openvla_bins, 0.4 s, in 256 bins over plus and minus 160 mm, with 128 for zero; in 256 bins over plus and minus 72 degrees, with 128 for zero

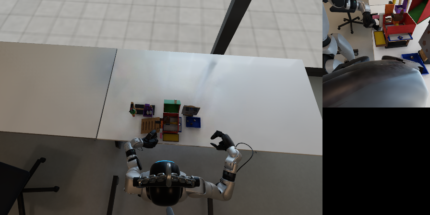R 295 196 955, -86 7 51, 17 -90 41, 22, tips -29 67 133, -28 92 125, -56 38 53. L -36 159 1095, 54 -84 5, 40 30 87, 4, tips 27 78 125, 27 89 121, 58 42 50. Camera 1137, 0 -40 -92

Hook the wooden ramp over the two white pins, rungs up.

117 113 129 135 132 116 87 128 127 128 128 129 128 128 128 128 128 128 128 128 128 127 47 128 127 128 128 128 128 128 128 128
